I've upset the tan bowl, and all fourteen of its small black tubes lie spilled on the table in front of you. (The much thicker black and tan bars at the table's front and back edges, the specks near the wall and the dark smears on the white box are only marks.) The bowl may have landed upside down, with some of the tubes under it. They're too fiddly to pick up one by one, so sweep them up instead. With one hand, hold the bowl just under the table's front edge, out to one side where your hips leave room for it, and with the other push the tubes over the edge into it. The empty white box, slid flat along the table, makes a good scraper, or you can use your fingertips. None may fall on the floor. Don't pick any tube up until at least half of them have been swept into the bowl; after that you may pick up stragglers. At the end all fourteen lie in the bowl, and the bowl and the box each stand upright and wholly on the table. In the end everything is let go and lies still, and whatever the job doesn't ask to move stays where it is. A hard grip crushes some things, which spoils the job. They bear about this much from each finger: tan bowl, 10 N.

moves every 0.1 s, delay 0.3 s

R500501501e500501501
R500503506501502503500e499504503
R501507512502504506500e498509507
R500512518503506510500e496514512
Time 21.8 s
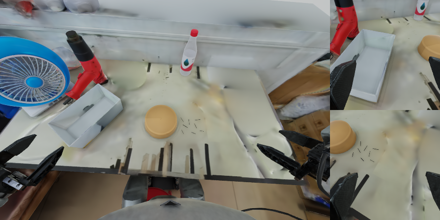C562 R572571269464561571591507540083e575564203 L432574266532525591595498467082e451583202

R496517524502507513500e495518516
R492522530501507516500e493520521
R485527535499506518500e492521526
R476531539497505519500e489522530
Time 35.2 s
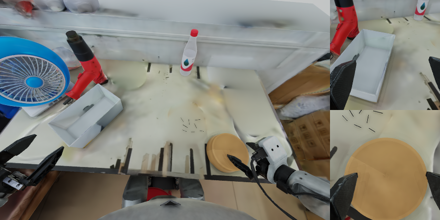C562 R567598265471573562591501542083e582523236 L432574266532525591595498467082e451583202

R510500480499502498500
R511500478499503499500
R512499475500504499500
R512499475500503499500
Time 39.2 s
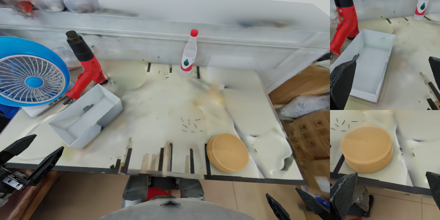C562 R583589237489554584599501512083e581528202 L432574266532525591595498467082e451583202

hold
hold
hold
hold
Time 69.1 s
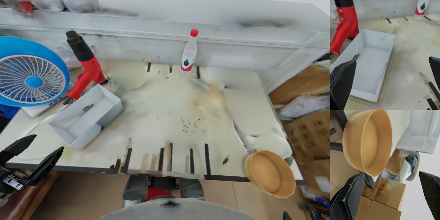C562 R590592227533542585516409538066e542550177 L432574266532525591595498468082e451583202

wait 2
R502500500e501500500
R506499502499501499500e503500500
R513498505498502498500e506500500
R519497508496504497500e509499500
R524495512496506498500e512499501
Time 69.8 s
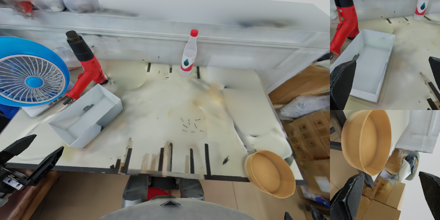C562 R591592227533542584516409539066e542550177 L432574266532525591595498468082e451583202

R526495514496508499500e514499501
R527496515495510502500e516498502
R525498515494511506500e517498503
R521500515494512510500e519498504
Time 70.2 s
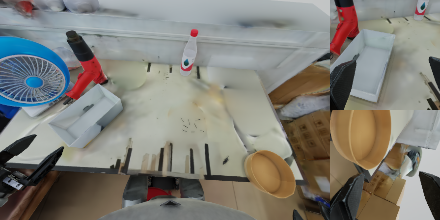C562 R598590230540546579516411543066e546549177 L432574266532525591595498468082e451583202

R515504514494513514500e519498504
R507508513492512518500e519497505
R498513512491511523500e520497506
R488516510490510526500e519497507
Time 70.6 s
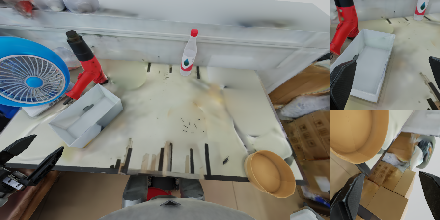C562 R606590235545557569531418548066e552548178 L432574266532525591595498468082e451583202

R478518508489508529500e518497507
R469518505488506530500e516498507
R463516503488504530500e515498507
R460513501488503529500e513498507
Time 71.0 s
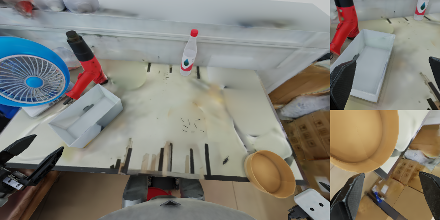C562 R603595238532578554559439553066e559546180 L432574266532525591595498468082e451583202

R461509500488501526500e512498507
R465506499490500522500e510499506
R472504499492500517500e508500505
R482502500495500511500e505501503
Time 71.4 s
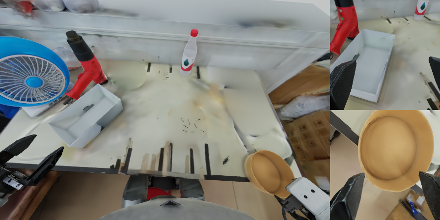C562 R590599238504592540577472557066e564544183 L432574266532525591595498468082e451583202

R491501501498499505500e503502502
R497501502
R500501503
R500500503
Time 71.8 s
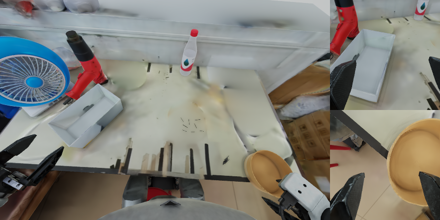C562 R583600237489594533580489558066e566544184 L432574266532525591595498468082e451583202

R500500503
R501500503
R501500502
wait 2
L501500501e499500501
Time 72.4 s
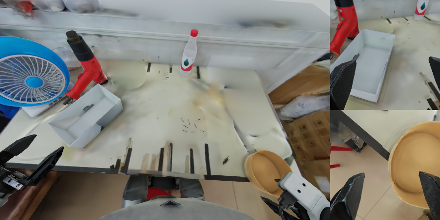C562 R582600238488593534580489559066e566544184 L432574266532525591595498468082e451583202

L503499504501503499500e497500502
L507498510502507499500e494499505
L511497515503511498500e490498507
L516496519504514497500e487497510
L520496522503516496500e485496512
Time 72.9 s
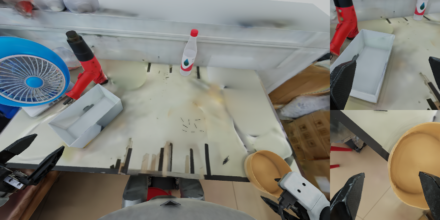C562 R583600238488593534580489559066e566544184 L433574267535524591594497465082e450582203

L523496524503519495500e483495515
L526497525502520494500e481493517
L528498525501521494500e480491518
L529500524500521494500e480489519
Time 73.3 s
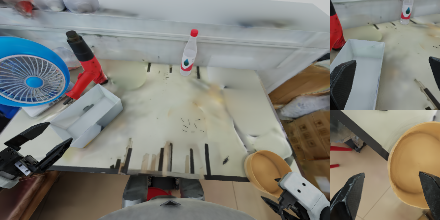C562 R583600238488594533580489559066e566544184 L439572274552520583585496448082e445581207

L529502523498520494500e480487520
L528505521496518494500e480485521
L525508519493516496500e481483521
L520511518491514497500e482480521
